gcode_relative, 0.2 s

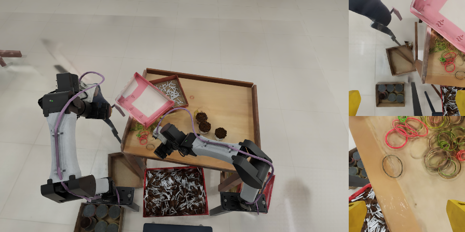R 237 85 74, 29 52 -81, 86 -51 -2, 80. L 276 358 296, 45 -1 -89, -1 -100 1, 94. Camera -121 27 957, 51 1 -86, 5 -100 2

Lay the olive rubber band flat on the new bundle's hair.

T1 G91 G1 X-2.7 Y11.0 Z-4.7 A0.2 B-0.1 C0.4 S80.4
